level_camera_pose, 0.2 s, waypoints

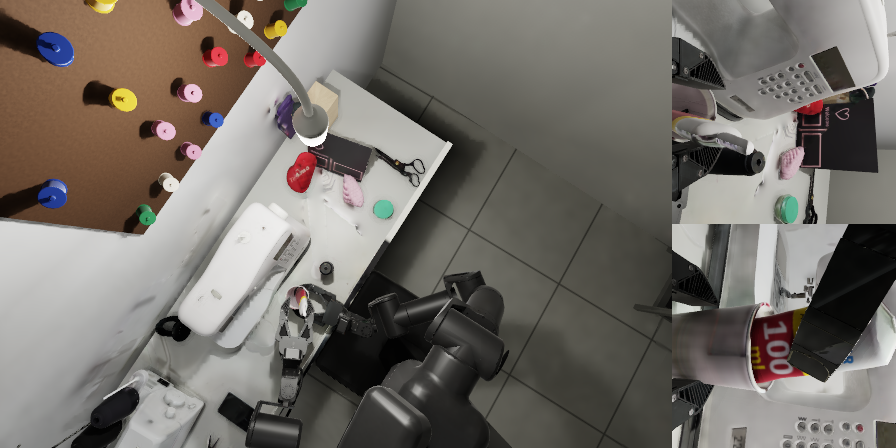R -128 1095 -115, -92 12 38, 38 -1 92, 63. L -112 989 -124, 6 45 89, 99 10 -11, 50. Camera 1154, 0 99 11, 100 0 0
R468774221408512538538499592063 L472747219506545589599510489050

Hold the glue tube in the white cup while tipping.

R468774221408512538538499592022 L472747216506545589599510489050
